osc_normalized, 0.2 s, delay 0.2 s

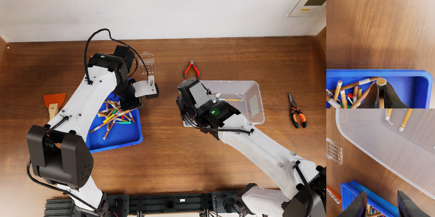R 335 -55 146, 52 20 -83, -78 -28 -55, 31. L 341 107 140, -6 -28 -96, -97 -21 12, 7. Camera 67 30 794, 37 -2 -93, -3 -100 1

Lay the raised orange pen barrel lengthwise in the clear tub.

[-0.113, 0.134, 0.021, -0.031, -0.149, 0.173, 0.12, -0.030, -0.126, 0.044, -0.009, 0.134, 0.152, 1.00]
